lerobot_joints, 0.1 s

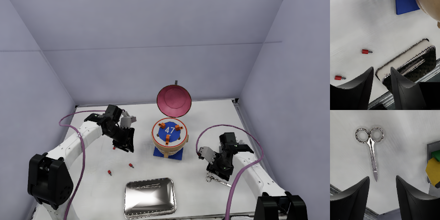R joints -2 78 49 -52 -8 -62, 232 -317 77, 15 14 -98, 87 -49 7, 45. L joints -19 108 92 -57 21 -4, 347 122 133, 12 -44 -89, -32 -87 38, 30. Camera -46 -53 878, 65 -1 -76, -4 -100 -2
{"right_j1.pos": -2.0, "right_j2.pos": 77.6, "right_j3.pos": 49.1, "right_j4.pos": -51.6, "right_j5.pos": -8.4, "right_j6.pos": -61.7, "right_grip.pos": 52, "left_j1.pos": -18.6, "left_j2.pos": 108.4, "left_j3.pos": 91.6, "left_j4.pos": -56.7, "left_j5.pos": 21.1, "left_j6.pos": -4.0, "left_grip.pos": 35}

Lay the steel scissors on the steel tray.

{"right_j1.pos": -1.4, "right_j2.pos": 77.9, "right_j3.pos": 47.5, "right_j4.pos": -53.9, "right_j5.pos": -8.4, "right_j6.pos": -62.7, "right_grip.pos": 52, "left_j1.pos": -14.5, "left_j2.pos": 100.2, "left_j3.pos": 77.7, "left_j4.pos": -52.0, "left_j5.pos": 5.2, "left_j6.pos": -28.8, "left_grip.pos": 35}
